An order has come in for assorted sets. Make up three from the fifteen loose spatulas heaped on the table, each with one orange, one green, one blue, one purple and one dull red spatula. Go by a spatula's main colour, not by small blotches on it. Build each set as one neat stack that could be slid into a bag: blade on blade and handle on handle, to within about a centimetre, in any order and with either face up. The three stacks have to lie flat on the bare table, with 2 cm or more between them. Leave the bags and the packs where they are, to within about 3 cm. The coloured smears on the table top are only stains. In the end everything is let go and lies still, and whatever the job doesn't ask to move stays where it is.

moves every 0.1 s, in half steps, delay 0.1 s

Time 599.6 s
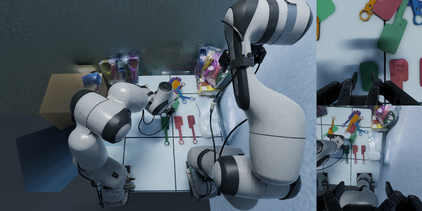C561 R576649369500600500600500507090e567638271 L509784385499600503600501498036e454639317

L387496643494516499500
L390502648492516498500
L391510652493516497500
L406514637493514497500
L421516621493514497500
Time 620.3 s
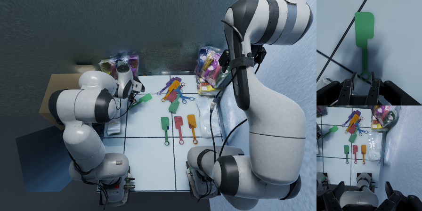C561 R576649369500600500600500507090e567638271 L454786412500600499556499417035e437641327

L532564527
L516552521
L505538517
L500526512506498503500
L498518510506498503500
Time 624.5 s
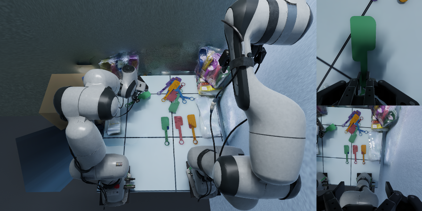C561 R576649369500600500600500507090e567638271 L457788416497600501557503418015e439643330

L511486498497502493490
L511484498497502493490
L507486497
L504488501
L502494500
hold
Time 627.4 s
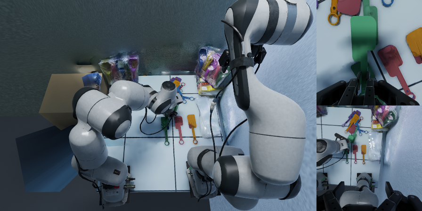C561 R576649369500600500600500507090e567638271 L514785383501600499591498459015e454640320

L672498421504446503490
L677506427501448504490
L659522439501452504490
L640534452501456504490
L600550477503466505490
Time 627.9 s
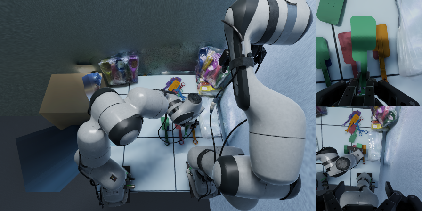C561 R576649369500600500600500507090e567638271 L545783363501600498600498491015e464643318

L570560495505474505490
L540558512506482503490
L524552521506488503490
L518538524508492502490
L516528523508496500490
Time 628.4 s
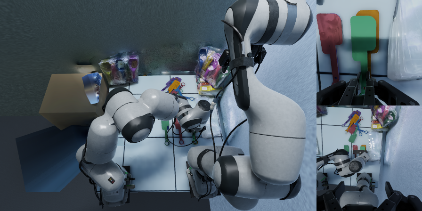C561 R576649369500600500600500507090e567638271 L557792357500600496600501506015e474650323

L517518520511496498490
L517512518511498498490
L517508518508498500490
L515506515508496500490
L515504517508496500490
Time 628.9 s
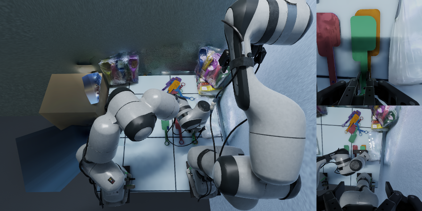C561 R576649369500600500600500507090e567638271 L557795358500600496600501506015e476652325

L515504517508496500490
L515504515508496500490
L514504513506498499490
L511504508
L507504505
L502502502
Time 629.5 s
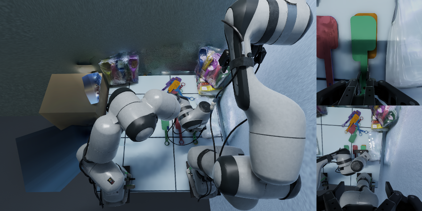C561 R576649369500600500600500507090e567638271 L559796359500600499600500507015e477652325

hold
hold
hold
hold
L498498500500500500514
L498498500500500500514
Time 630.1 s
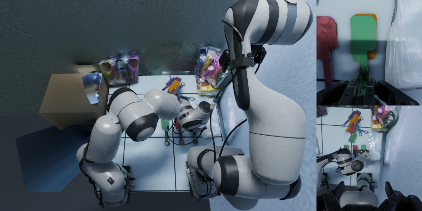C561 R576649369500600500600500507090e567638271 L559796360500600500600500508015e477653325

L498496500500500500514
L498496500500500500507
L498490500
L498482500
L492466509500502500500
L484452517500506500500
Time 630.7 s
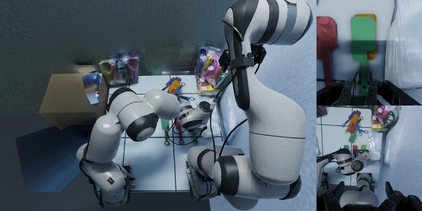C561 R576649369500600500600500507090e567638271 L560796360500600500600500508029e476652325

L461440543500516502500
L438436565498526502500
L408442598497534504500
L389452619495540503500
L376468627493542503500
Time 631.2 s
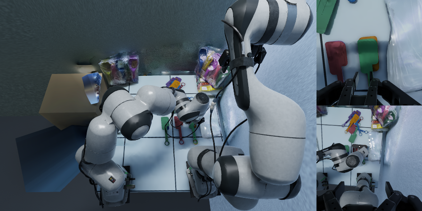C561 R576649369500600500600500507090e567638271 L553787373500600503600500496029e471649326

L375480629492544500500
L380488625492544500500
L386492625492544500500
L394494628492544500500
L399498633492544500500
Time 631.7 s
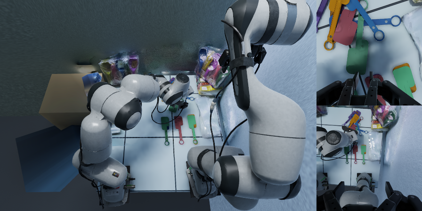C561 R576649369500600500600500507090e567638271 L529784402499600504595502470029e461648332

L416504618490542500500
L431508605490540498500
L455510573490532498500
L474510548492524498500
L494508521492516498500
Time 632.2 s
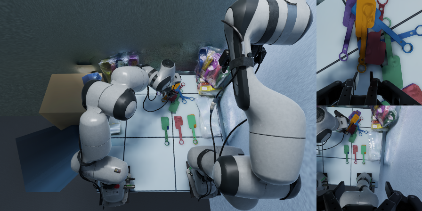C561 R576649369500600500600500507090e567638271 L512783423499600503586502449029e455652339

L503506505492510498500
L505502497492508498500
L503502494492506498500
L503502494492506498500
L503502494492506498500
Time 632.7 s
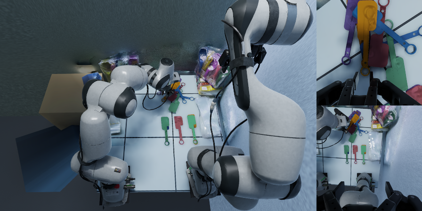C561 R576649369500600500600500507090e567638271 L511783426500600503585502447029e454653341

L505502495494504499500
L507502495
L505502497
hold
hold
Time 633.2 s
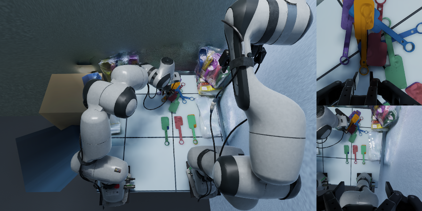C561 R576649369500600500600500507090e567638271 L512784425499600500583501444029e455654342

hold
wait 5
L503502507
L508504514
L519510536500502500500
L532518557
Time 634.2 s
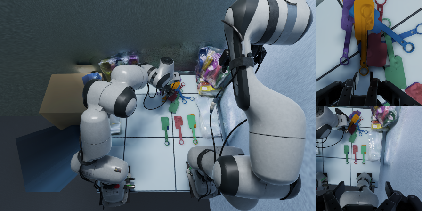C561 R576649369500600500600500507090e567638271 L512784425500600500583500445029e454654342

L540536575
L547550583500504502500
L541558573
L531560561501504504500
L516550542503504505500
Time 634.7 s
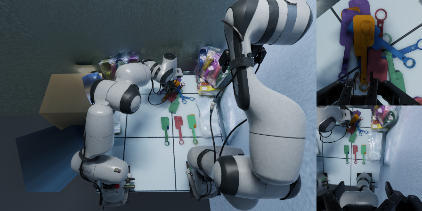C561 R576649369500600500600500507090e567638271 L518787435502600498583497444029e457663350

L504536529505504505500
L498524520505504507500
L495516517507504507500
L493512515507504507500
L493514513507504507500
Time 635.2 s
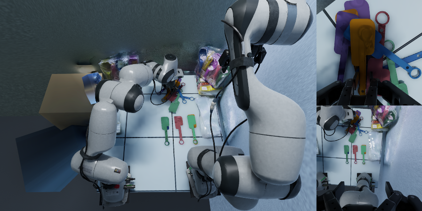C561 R576649369500600500600500507090e567638271 L521794439503600497583496444029e459670354

L493512513507504507500
L493510513507504507500
L495508515507504507500
L495508515507504507500
L495508515507504507500
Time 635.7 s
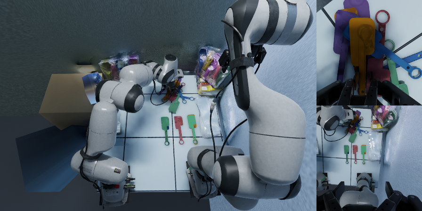C561 R576649369500600500600500507090e567638271 L521795439503600497583496444029e460670355

L496506511507502505500
L498504508
L499502506
L499502504
hold
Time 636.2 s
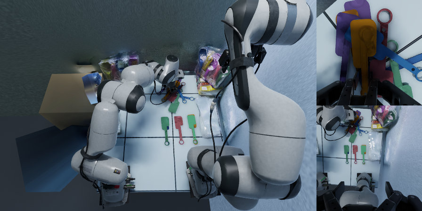C561 R576649369500600500600500507090e567638271 L520796440499600499581500442029e461671354

hold
hold
hold
hold
L499500496
